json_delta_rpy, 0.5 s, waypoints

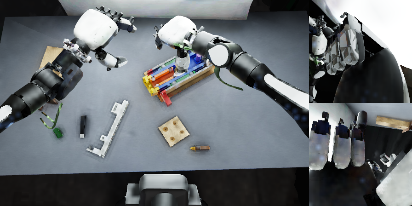R 530 -23 132, -30 53 -80, -87 -50 0, 85, tips 35 128 70, 37 17 81, 25 72 4, 39 72 -9, 55 69 -26. L 528 101 224, -4 -84 -54, 80 -35 49, 69, tips 25 -118 73, 30 -26 75, 17 -69 6, 32 -69 -7, 46 -70 -20. Camera 155 8 867, 29 2 -96, 0 -100 -2

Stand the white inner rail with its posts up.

{"right": {"position": {"x": 0.9, "y": -2.0, "z": -0.4}, "rotation": {"roll": -0.5, "pitch": -0.2, "yaw": 0.2}, "grip": 0.91, "thumb": {"thumb_x": 0.1, "thumb_y": -0.4, "thumb_z": 0.0}, "index": {"index_x": 0.3, "index_y": 1.2, "index_z": -0.1}}, "left": {"position": {"x": -48.2, "y": -16.5, "z": -41.4}, "rotation": {"roll": 5.3, "pitch": 9.7, "yaw": -8.0}, "grip": 0.68, "index": {"index_x": 0.1, "index_y": -0.8, "index_z": -0.2}}}
